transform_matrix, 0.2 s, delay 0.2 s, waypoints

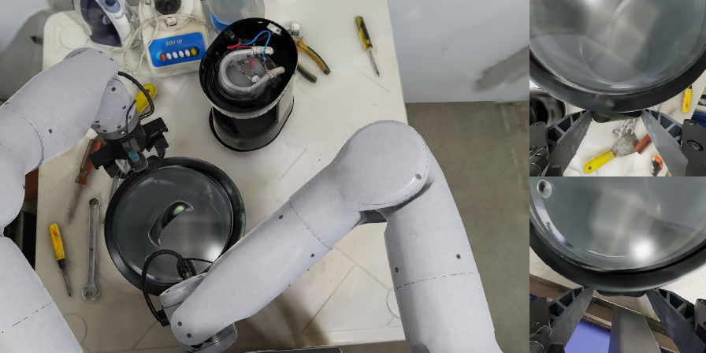R 179 115 164, 19 7 -98, 36 -93 0, 68. L 427 220 162, -20 -11 -97, -47 89 0, 65. Camera 95 10 1150, 29 -2 -96, -6 -100 0
right matrix: 0.914 0.357 0.192 0.179 0.349 -0.934 0.072 0.115 0.205 0.002 -0.979 0.164; gripper: 0.068
left matrix: -0.861 -0.465 -0.203 0.427 -0.453 0.885 -0.107 0.220 0.230 0.000 -0.973 0.162; gripper: 0.065

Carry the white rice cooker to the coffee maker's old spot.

right matrix: 0.917 0.352 0.188 0.182 0.345 -0.936 0.071 0.117 0.201 -0.001 -0.980 0.193; gripper: 0.027
left matrix: -0.862 -0.468 -0.192 0.429 -0.457 0.884 -0.101 0.222 0.217 0.001 -0.976 0.190; gripper: 0.024
